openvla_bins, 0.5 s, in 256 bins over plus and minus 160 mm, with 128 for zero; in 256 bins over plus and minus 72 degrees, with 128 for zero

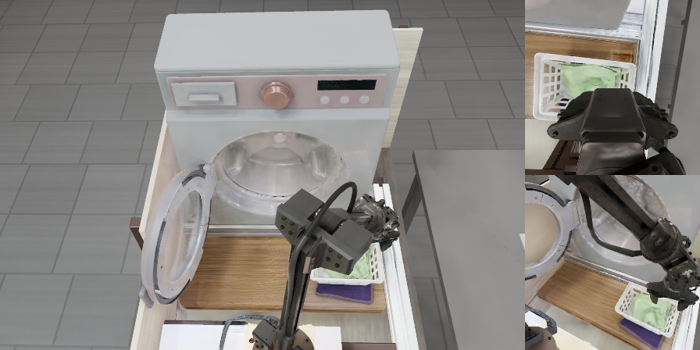R 209 137 893, 8 41 91, 99 -10 -4, 46. Camera 927, -4 -60 -80

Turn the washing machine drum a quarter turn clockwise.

90 111 125 151 139 104 209
